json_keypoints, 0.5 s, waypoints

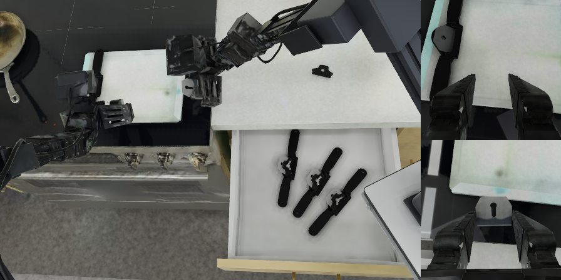R 472 -32 63, 35 50 -79, 91 -38 16, 44. L 523 153 70, 69 -28 -67, -38 -93 0, 39. Camera 2 3 850, 39 -2 -92, -42 -90 -16
{"right": {"points": [430.1, -92.8, 157.3, 443.0, -20.1, 57.4, 501.3, -44.5, 67.8]}, "left": {"points": [440.7, 186.9, 150.4, 512.1, 125.7, 70.2, 534.4, 180.3, 70.1]}}

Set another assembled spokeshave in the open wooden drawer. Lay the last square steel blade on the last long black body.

{"right": {"points": [429.1, -98.0, 161.5, 443.7, -25.7, 62.3, 498.4, -48.7, 71.7]}, "left": {"points": [477.7, 225.3, 144.4, 547.1, 164.0, 62.5, 570.1, 218.9, 62.6]}}
